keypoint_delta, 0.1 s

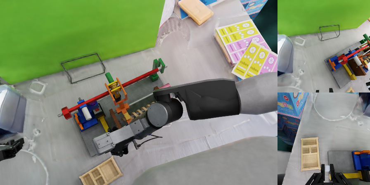R -97 786 99, -62 74 -24, -42 -6 90, 11. L -334 685 99, 24 82 52, 96 -27 -1, 23. Camera 928, 0 94 34, 100 0 0

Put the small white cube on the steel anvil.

R484485505510517525518517518 L500500500505498500496501500
